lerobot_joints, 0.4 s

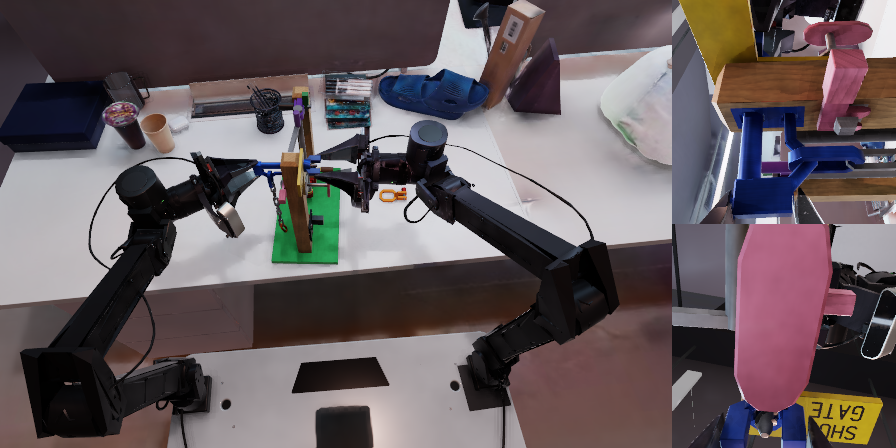R joints 24 84 62 24 -58 172, 310 7 319, 11 99 1, -99 11 -13, 37. L joints -4 69 45 27 63 88, 320 133 310, 40 -92 2, 0 -3 -100, 28. Camera -145 8 863, 52 -3 -85, -8 -100 -2
{"right_j1.pos": 23.9, "right_j2.pos": 83.7, "right_j3.pos": 61.7, "right_j4.pos": 24.0, "right_j5.pos": -58.1, "right_j6.pos": 172.5, "right_grip.pos": 43, "left_j1.pos": -3.9, "left_j2.pos": 69.0, "left_j3.pos": 45.0, "left_j4.pos": 27.3, "left_j5.pos": 63.1, "left_j6.pos": 88.1, "left_grip.pos": 32}

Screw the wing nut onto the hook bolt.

{"right_j1.pos": 23.8, "right_j2.pos": 83.6, "right_j3.pos": 61.3, "right_j4.pos": 24.4, "right_j5.pos": -58.2, "right_j6.pos": 172.5, "right_grip.pos": 55, "left_j1.pos": -3.9, "left_j2.pos": 69.0, "left_j3.pos": 45.0, "left_j4.pos": 27.3, "left_j5.pos": 63.1, "left_j6.pos": 88.1, "left_grip.pos": 0}
